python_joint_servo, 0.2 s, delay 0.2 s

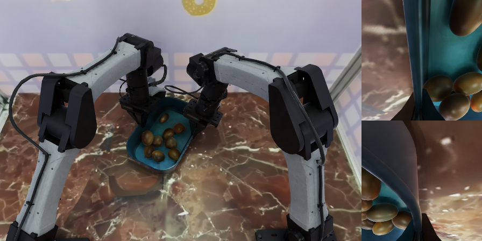R joints 28 123 96 -71 -24 55, 300 -70 56, -30 30 -90, -49 -86 -13, 3. L joints -30 141 127 -92 8 3, 347 86 51, -31 0 -95, -49 -86 16, 3. Camera -81 -6 709, 55 -3 -83, -4 -100 1
right.servo_j([0.494, 2.141, 1.671, -1.232, -0.424, 0.953])
right.gripper.move(0.003)
left.servo_j([-0.516, 2.465, 2.221, -1.604, 0.147, 0.045])
left.gripper.move(0.003)

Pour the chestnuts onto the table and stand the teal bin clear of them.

right.servo_j([0.500, 2.116, 1.706, -1.260, -0.399, 0.970])
right.gripper.move(0.000)
left.servo_j([-0.513, 2.437, 2.238, -1.610, 0.149, 0.048])
left.gripper.move(0.000)
